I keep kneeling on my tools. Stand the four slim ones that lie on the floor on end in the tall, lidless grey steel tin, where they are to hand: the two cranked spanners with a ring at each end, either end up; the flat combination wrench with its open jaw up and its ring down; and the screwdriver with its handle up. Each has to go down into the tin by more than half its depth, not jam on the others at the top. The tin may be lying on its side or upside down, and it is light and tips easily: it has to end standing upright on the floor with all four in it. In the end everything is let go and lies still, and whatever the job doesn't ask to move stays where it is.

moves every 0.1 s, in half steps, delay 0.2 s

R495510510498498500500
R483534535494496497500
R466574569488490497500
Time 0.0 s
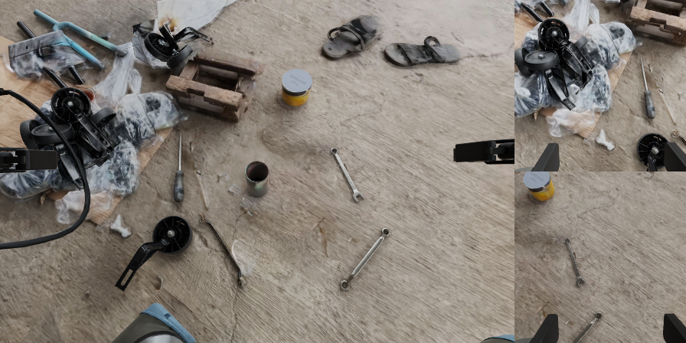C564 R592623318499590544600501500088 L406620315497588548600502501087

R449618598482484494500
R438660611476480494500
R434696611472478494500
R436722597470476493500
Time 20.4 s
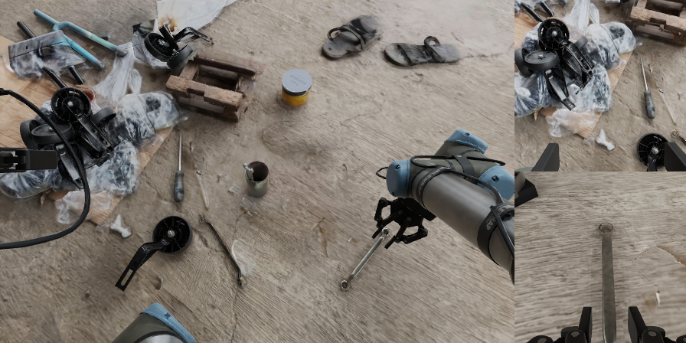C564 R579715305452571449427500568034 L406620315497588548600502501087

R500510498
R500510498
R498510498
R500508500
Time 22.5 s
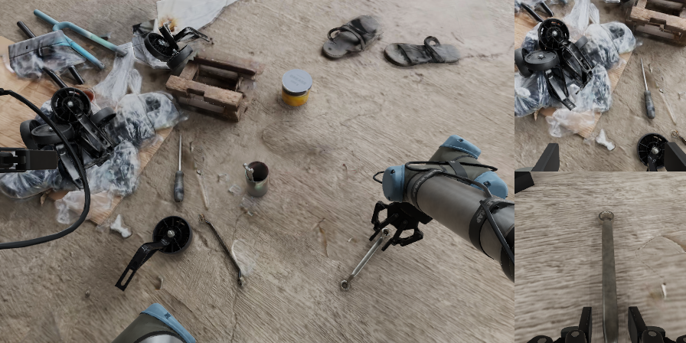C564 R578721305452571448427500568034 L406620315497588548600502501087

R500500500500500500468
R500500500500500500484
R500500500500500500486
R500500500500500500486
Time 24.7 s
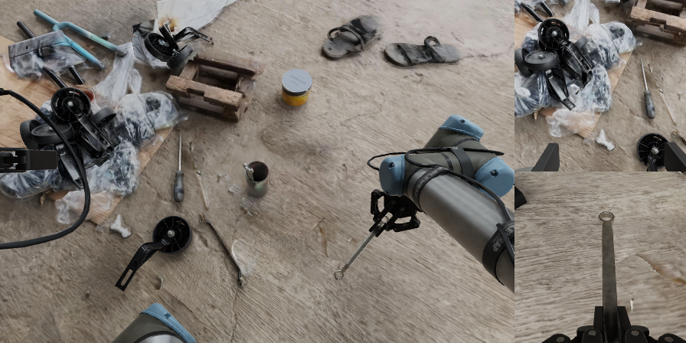C564 R569704311460581457428501569014 L406620315497588548600502501087

R416426561533504469490
R416426561533502469490
R414424561533502469490
R417426559531502469490
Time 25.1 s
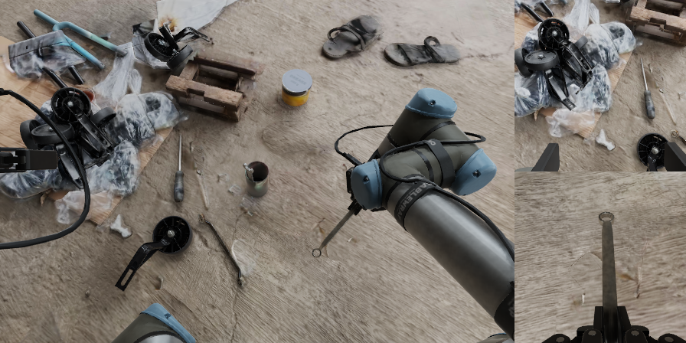C564 R556692321475593472429502571014 L406620315497588548600502501087

R417424559531504469490
R447452538520502480490
R477476516509502491490
hold
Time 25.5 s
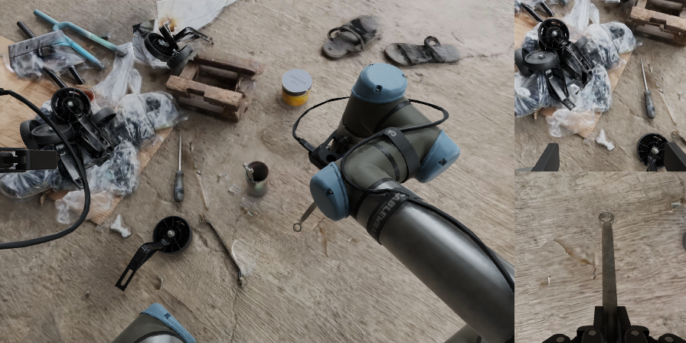C564 R541680331494599491431502572014 L406620315497588548600502501087

hold
hold
hold
R493494507502500496490
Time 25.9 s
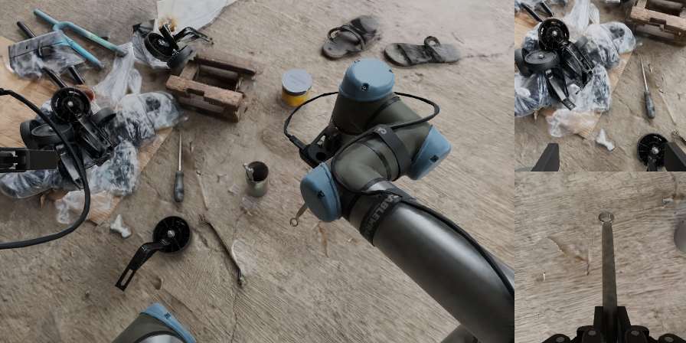C564 R540678332496600493431502573014 L406620315497588548600502501087

R478480528507502485490
R453460556515502471490
R425438578525504460490
R400420586534504457490
R383408582542504457490
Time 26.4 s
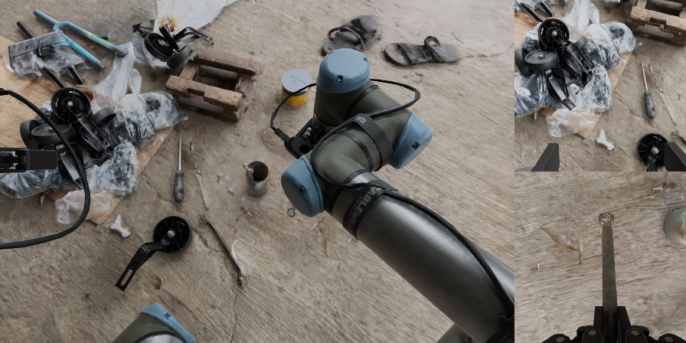C564 R535673339507600499432506574014 L406620315497588548600502501087

R380406570543500464490
R391418551538498473490
R425446532525498484490
R463476513511500493490
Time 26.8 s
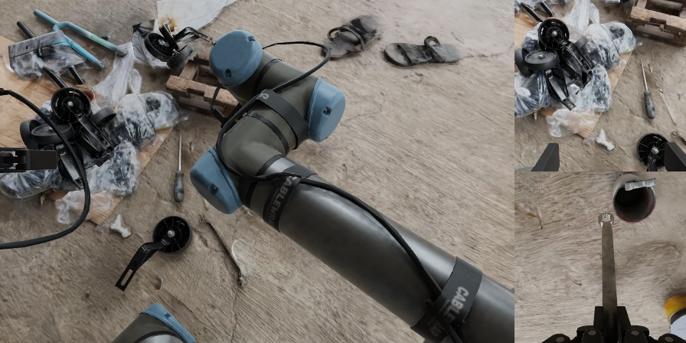C564 R514657353532592524435503576014 L406620315497588548600502501087

R492496503
hold
hold
hold
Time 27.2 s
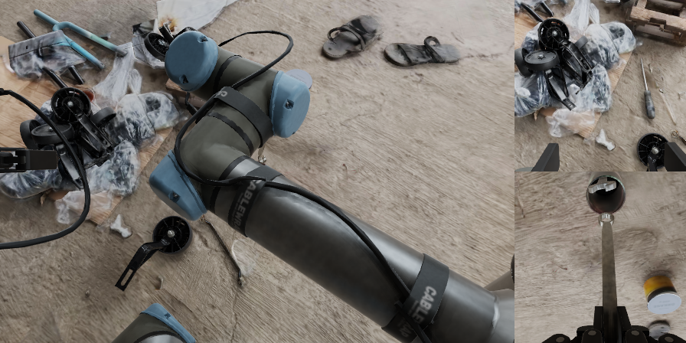C564 R508651356536588531435500576014 L406620315497588548600502501087

hold
R500514500
R500526500
R500536498
R500524498
R500524498502500502490
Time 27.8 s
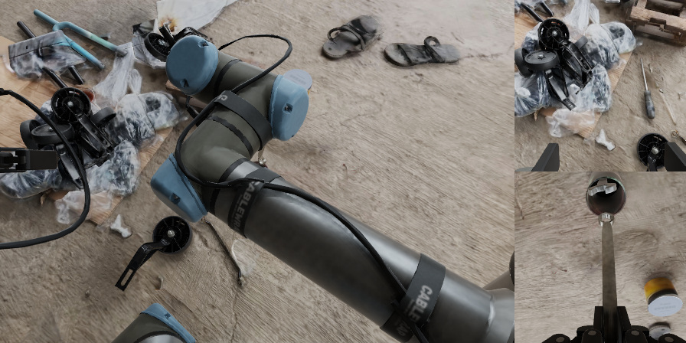C564 R507655356536588531435501576014 L406620315497588548600502501087

R498526500
R498536498
R498522500
R500526498
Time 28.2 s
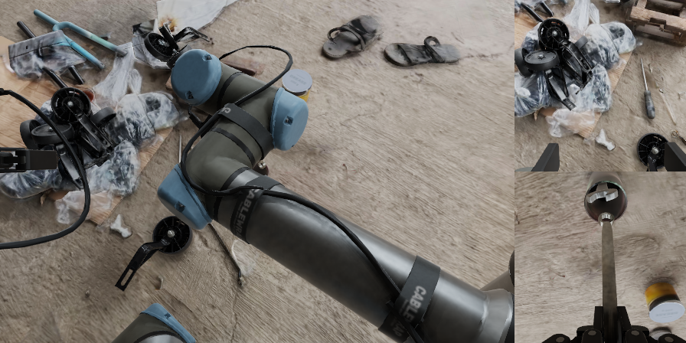C564 R507659355535588531435499576014 L406620315497588548600502501087

R500528500
R502536500
R500534500
R502534500
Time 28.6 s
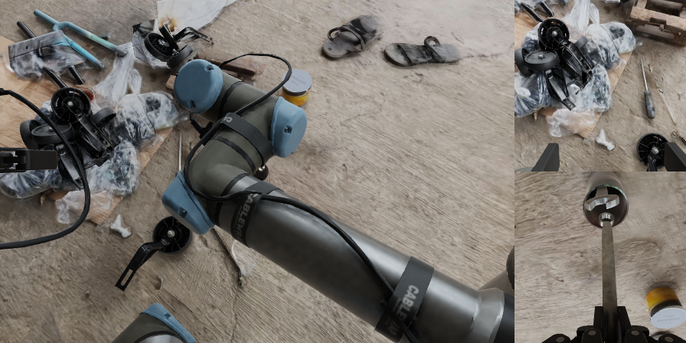C564 R507664355535588531435499576014 L406620315497588548600502501087

R502526500
R502528502
R502528502
R502534502
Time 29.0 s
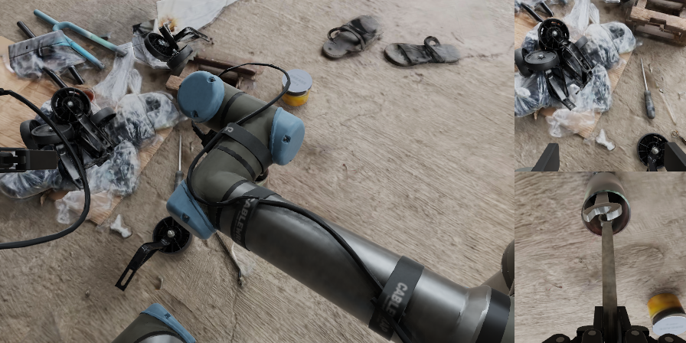C564 R507669355535588531435499576014 L406620315497588548600502501087

R502530500
R504528500
R504524500
R502520502
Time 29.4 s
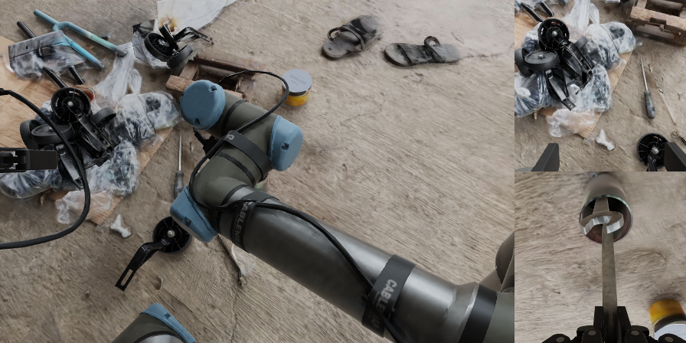C564 R507674356535588531434499576014 L406620315497588548600502501087

R502518502
R502518500
R504518500
R502516500
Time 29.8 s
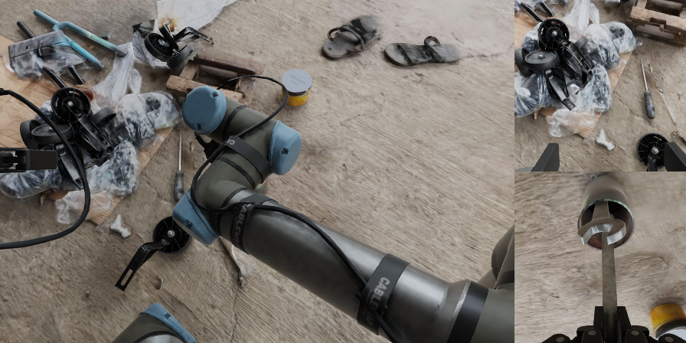C564 R507678356535588531434499576014 L406620315497588548600502501087

R502514502
R502514500
R502512500
R502510500
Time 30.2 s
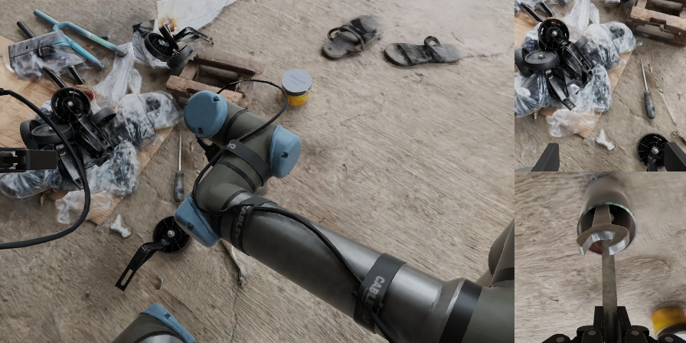C564 R507680356535588531434499576014 L406620315497588548600502501087

R502510502
R502510500
R504510500
R502508500
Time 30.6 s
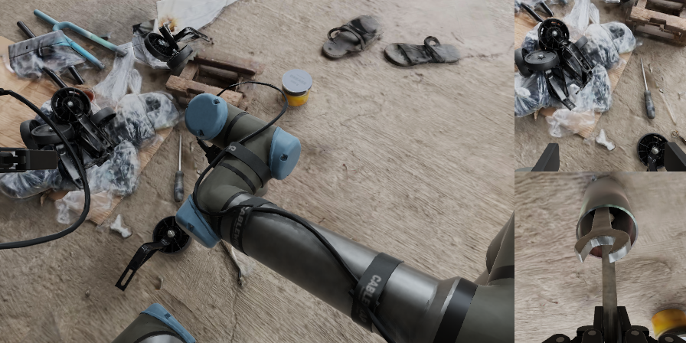C564 R507682356535588531434499576014 L406620315497588548600502501087

R502508500
R502508500
R502506500
R502506502
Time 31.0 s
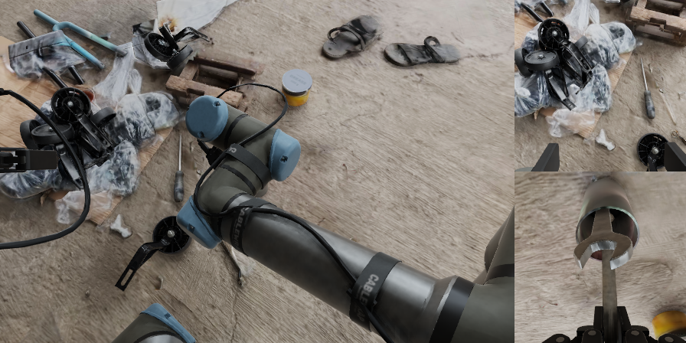C564 R508683356535588531434499576014 L406620315497588548600502501087

R502506502
R502508500
R502508500
R502508500
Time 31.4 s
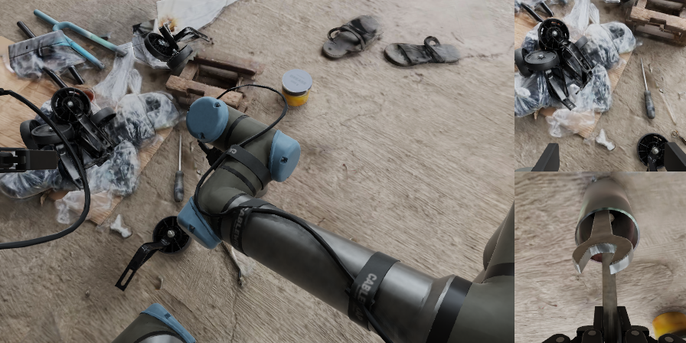C564 R508684356535588531434499576014 L406620315497588548600502501087

R502508500
R502506500
R502504500
hold
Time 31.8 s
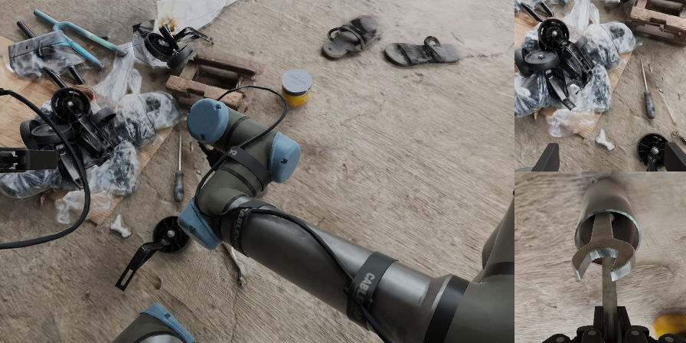C564 R508685356535588531434499576014 L406620315497588548600502501087

hold
hold
R502502500500500500514
R500502500500500500512
R496490498500500500512
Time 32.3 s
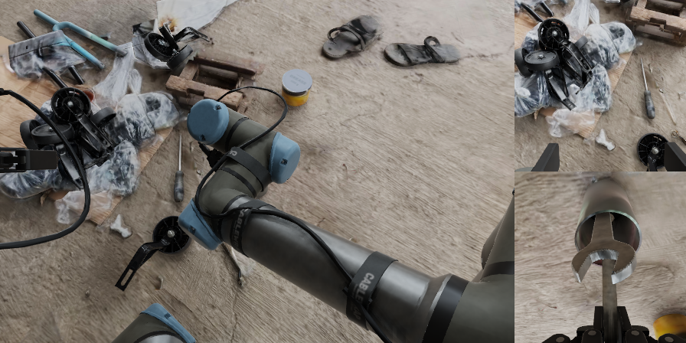C564 R508685356535588531434499576014 L406620315497588548600502501087

R491478493
R479450482
R470428475
R464414471500500500540
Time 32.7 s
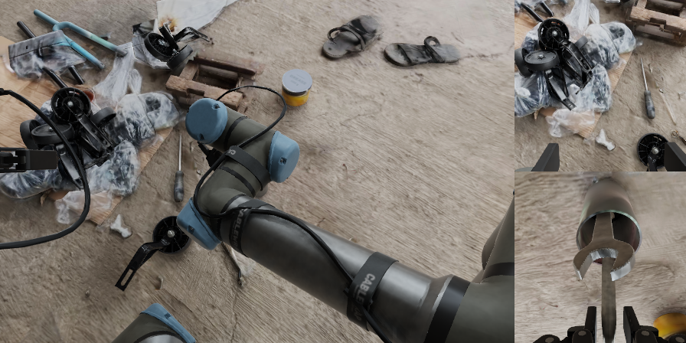C564 R507684355536588531435500576026 L406620315497588548600502501087

R464414471500500500540
R513418467500500502540
R561420465500500502540
R599422464500500502534
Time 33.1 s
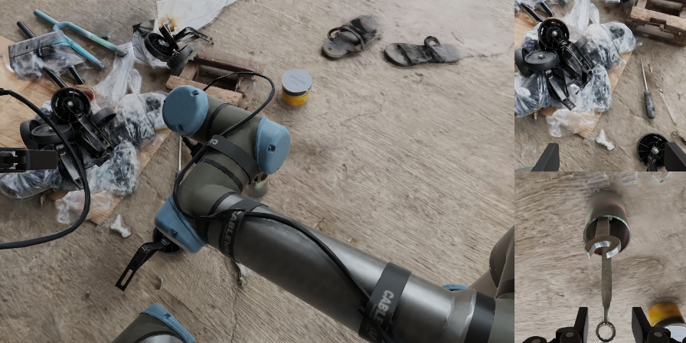C564 R502669350536588531435500576047 L406620315497588548600502501087

R599424464500500500522
R599424464500500500509
R599426464
R599426466
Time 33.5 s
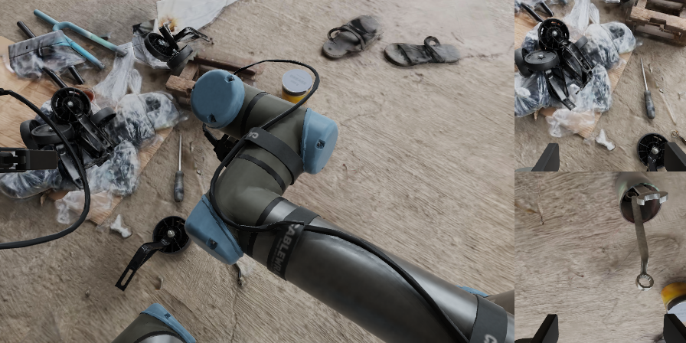C564 R518656344535588531435500576088 L406620315497588548600502501087

R601426467
R601424467
R601424465
R564452477
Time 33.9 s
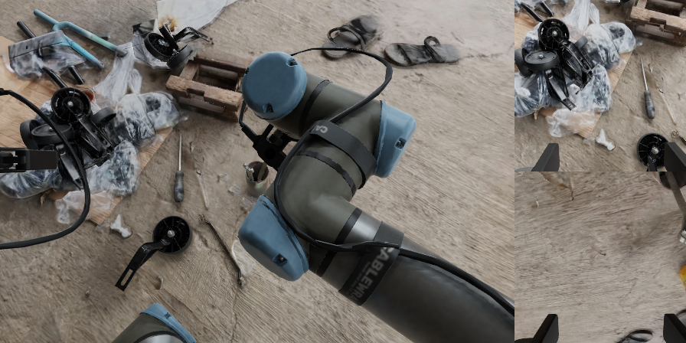C564 R536642338536588531435500576088 L406620315497588548600502501087

R527480490
hold
hold
hold
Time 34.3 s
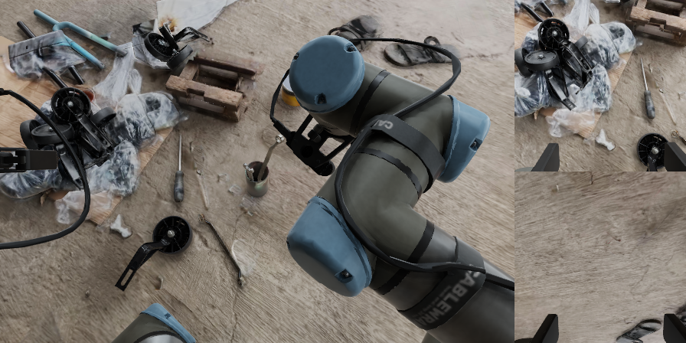C564 R546635334536588531435500576088 L406620315497588548600502501087

L500502502
L504508504498508502500
L507518511496516502500
L511530517494526503500
L516540523492532503500
L522548528490540505500
L526556530490546505500
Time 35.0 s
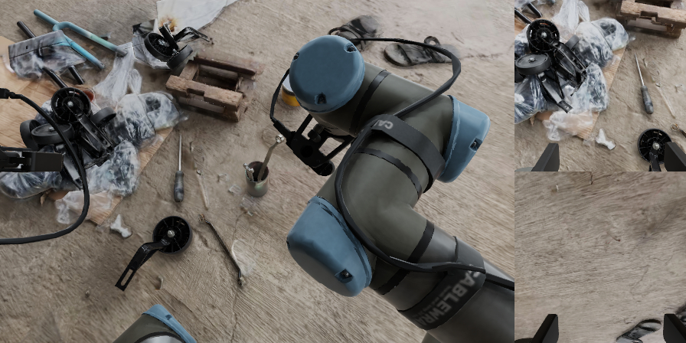C564 R546635334536588531435500576088 L408624317501589546599504490087

L531566533489554507500
L539574533489560507500
L547582534487566507500
L552586531488570505500
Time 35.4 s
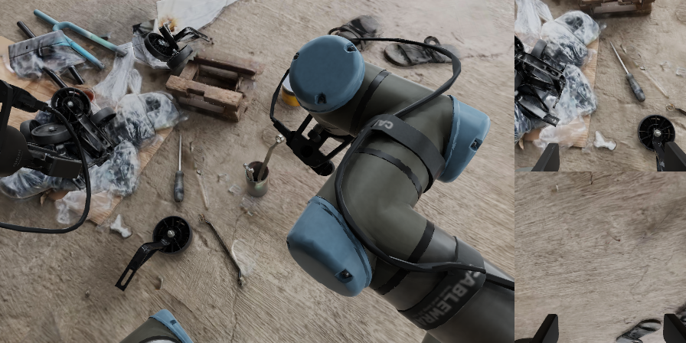C564 R546635334536588531435500576088 L413634322511592538592506461087

L558592529490574503500
L564598524490576503500
L573602518490578501500
L577604513492580501500
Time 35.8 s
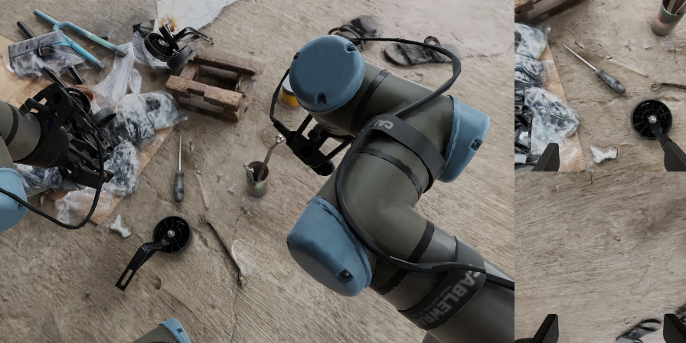C564 R546635334536588531435500576088 L422650328522595524565504424087

L580606505492580499500
L583606497492582497500
L583606489492580495500
L582604483495580494500
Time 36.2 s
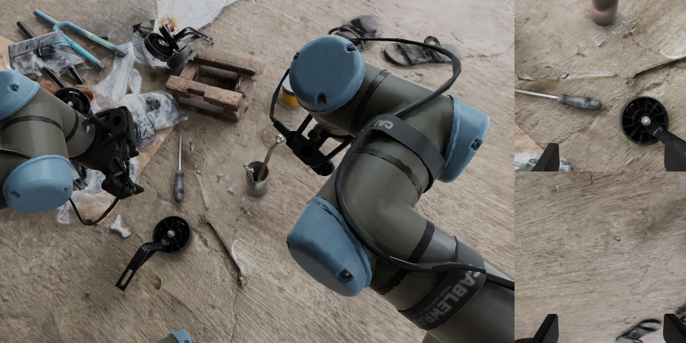C564 R546635334535588531435500576088 L436669330529596506520500402087

L580602477495576492500
L577596470495574490500
L573590464493568489500
L568584462495564490500
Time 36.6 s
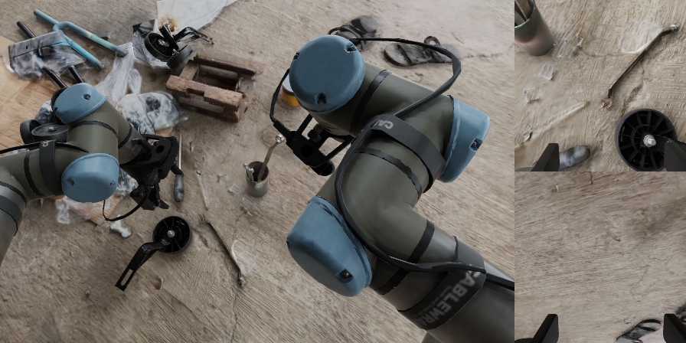C564 R546635334535588531435500576088 L451687327531594487471496404087

L562578461495560490500
L554570460495554488500
L545562462495548490500
L537552465495538492500
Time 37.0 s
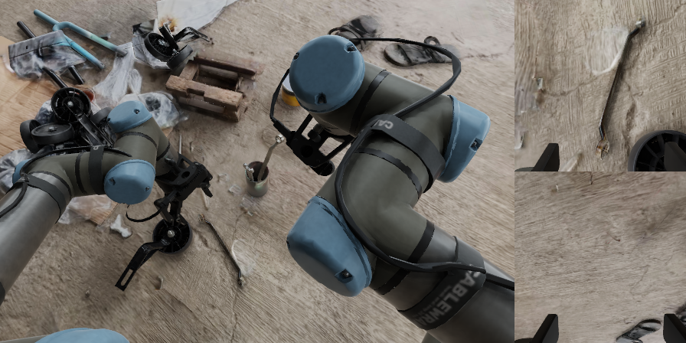C564 R546635334535588531435500576088 L463702320529591471435497424087

L531542471497532492500
L522530478497522494500
L513518485498514496500
L506508495
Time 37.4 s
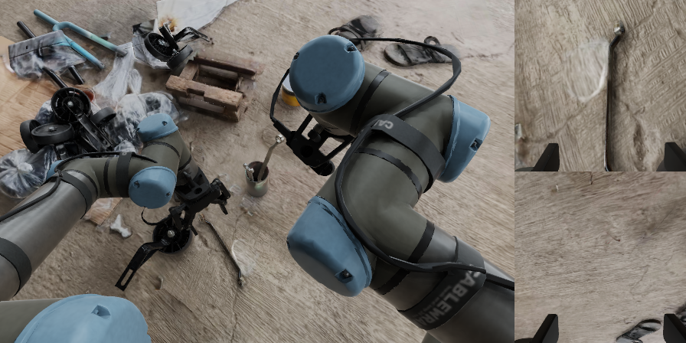C564 R546635334535588531435500576088 L470711314526589462419499442087

hold
hold
hold
hold
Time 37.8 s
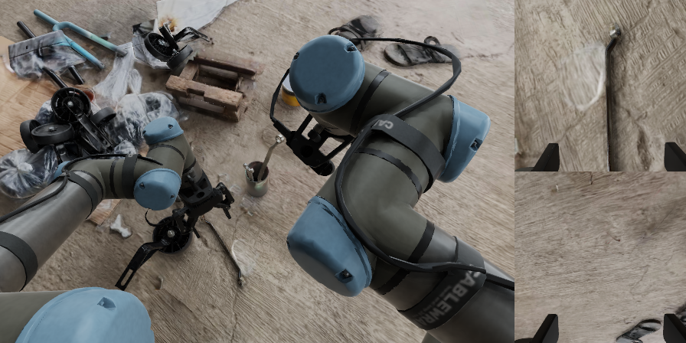C564 R546635334535588531435500576088 L471713313526588461417500445087

L500508500500500500460
L500514498500500500460
L498518498500500500460
L498518496500500500460
L498516498500500500472
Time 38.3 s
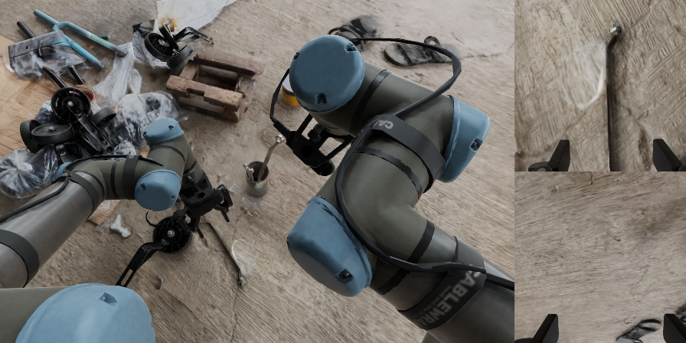C564 R546635334535588531435500576088 L471714313526588461417500445065

L500516498500500500483
L500514498500498500492
L500512498
L498510498
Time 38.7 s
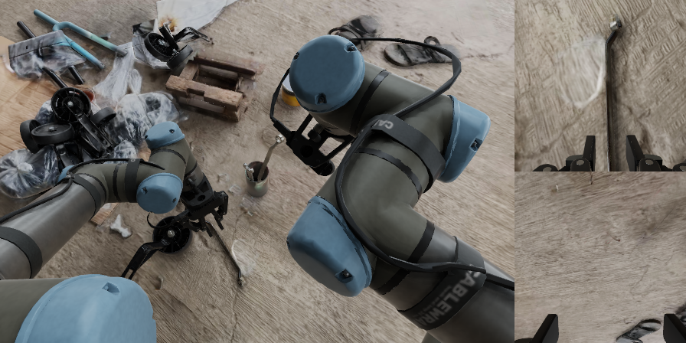C564 R546635334535588531435500576088 L471717313526588461416500445029

L498510498
L498510498
L500508498
L500506498
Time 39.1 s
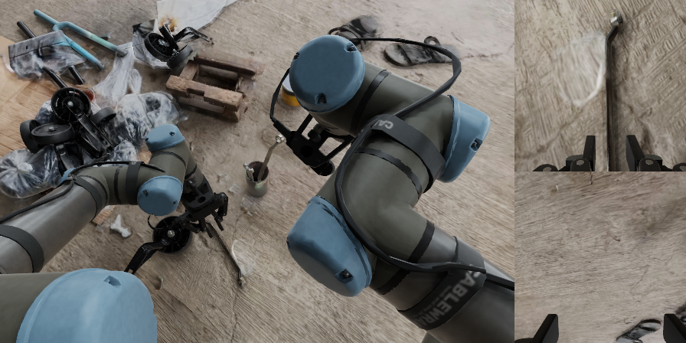C564 R546635334535588531435500576088 L471719313526588461417500444029

L500506498
L500506498
L500506498
L500506498
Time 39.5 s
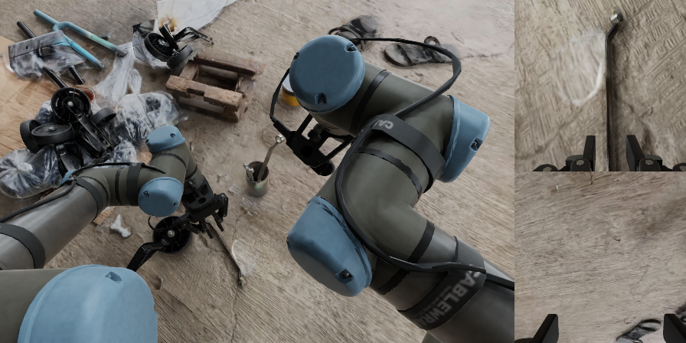C564 R546635334535588531435500576088 L471720313526588461417500444029

L500506498
L500508498
L500508498
L500506498
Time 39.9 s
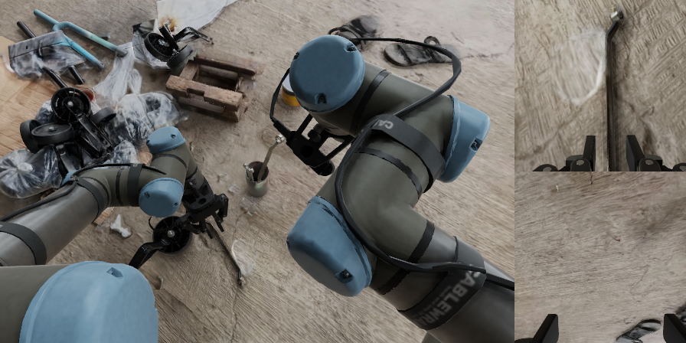C564 R546635334535588531435500576088 L471721313526588461417500444029

L500506498
L500506498
L500506498
hold
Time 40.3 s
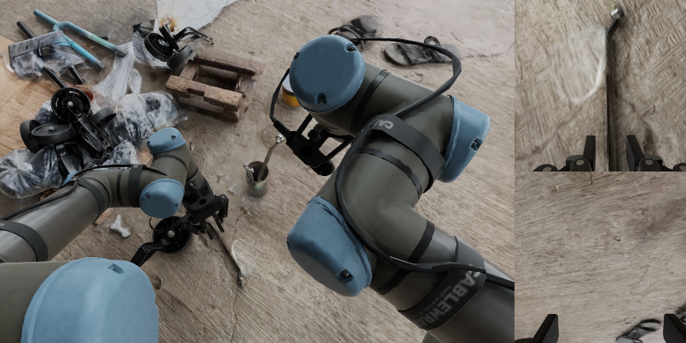C564 R546635334535588531435500576088 L471722313526588461417500444029

hold
hold
L500500498500500500470
L500500500500500500470
L500500500500500500471
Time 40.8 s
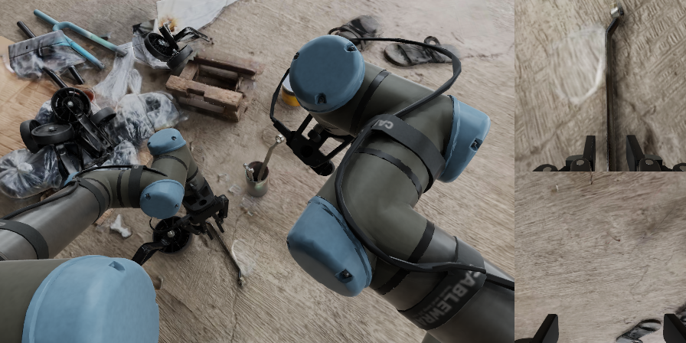C564 R546635334535588531435500576088 L471722313526588461417500444029

L500500500500500500485
L500500500500500500490
L500500500500500500490
L500500500500500500490
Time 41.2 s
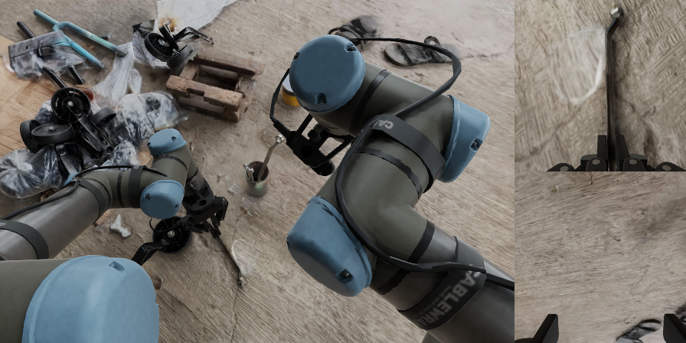C564 R546635334535588531435500576088 L471722312526588461417500444010

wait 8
L500496500
L500494500
L500490500
L500488502
L500478502
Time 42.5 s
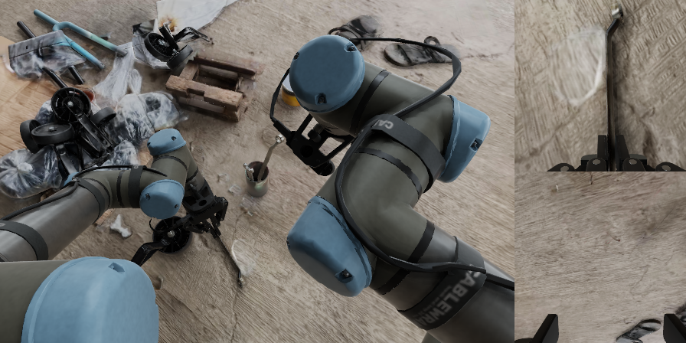C564 R546635334535588531435500576088 L471722312526588461417500444009

L500468502
L500456502
L500450502
L500420504514508495493
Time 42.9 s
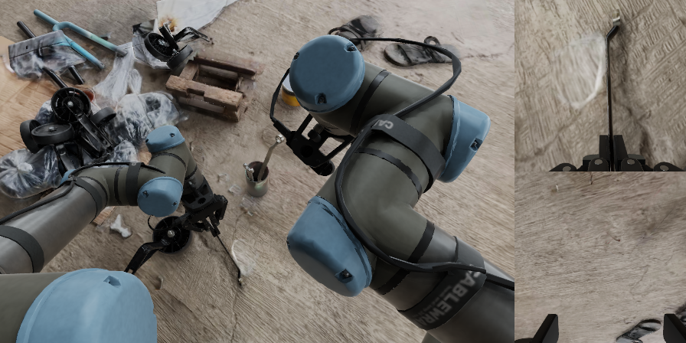C564 R546635334535588531435500576088 L471717312526588461417500444007

L500392504527516492493
L500372504537524489493
L500374502537524489493
L500420502525516492494
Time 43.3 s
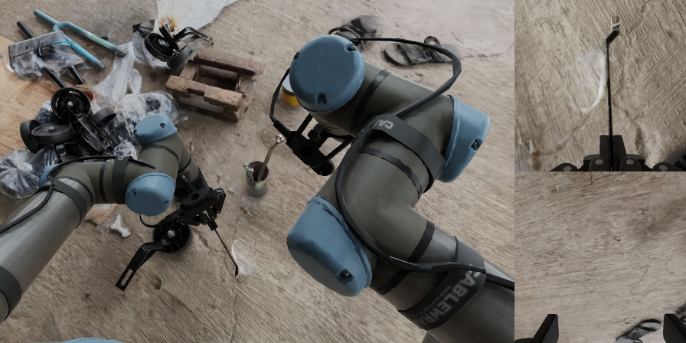C564 R546635334535588531435500576088 L471703313527591468414508450006

L500466500510506497494
hold
hold
hold
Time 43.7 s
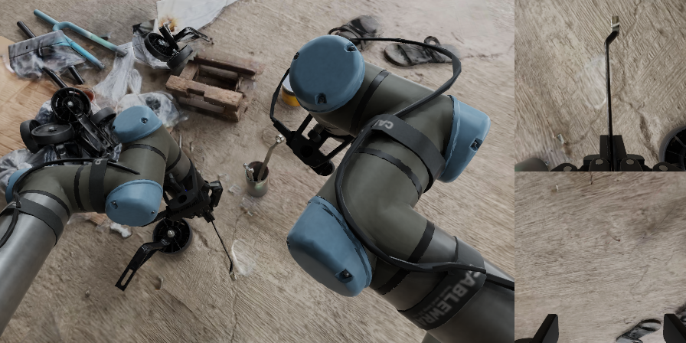C564 R546635334535588531435500576088 L471690313528594478410518460006

hold
L502500502500500498494
L505496514504504494494
L511490531511510489494
L516482550519518484494
L519474564526522478494
L520468576532528475494
L521460586539532471494
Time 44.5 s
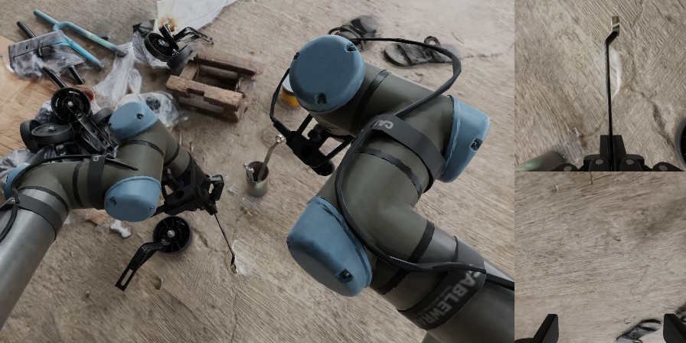C564 R546635334535588531435500576088 L473688319534593483409527468006

L522452594545534472494
L520444600551536472494
L517438604554538475494
L511432603560540475494
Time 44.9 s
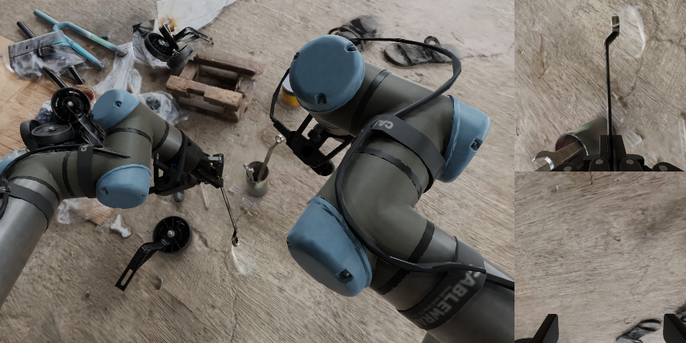C564 R546635334535588531435500576088 L477681334548588497412548495006

L507426601562538477494
L502424595564536481494
L498422588563534485494
L495424580563532487494
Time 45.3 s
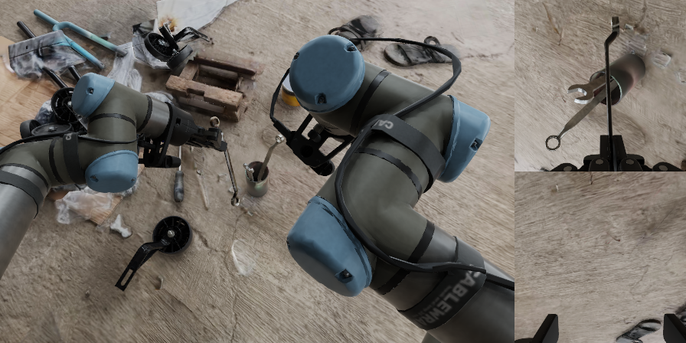C564 R546635334535588531435500576088 L479667354564575517426554540006

L494426572561530491494
L491432561555526493494
L490438551549520496494
L491448539541516495494
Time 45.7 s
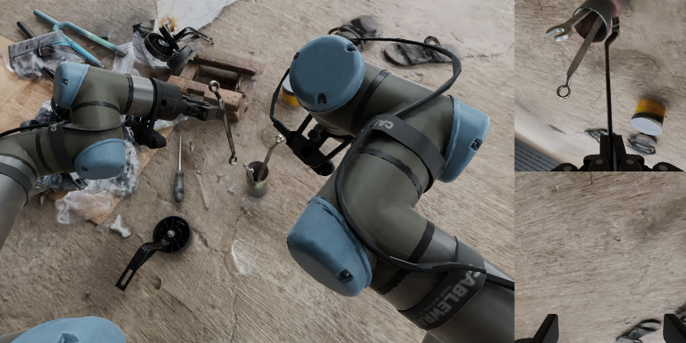C564 R546635334535588531435500576088 L479655366572563529438539568006

L493460530530512499494
L494476518518508500494
L495488510508502501494
L498496502
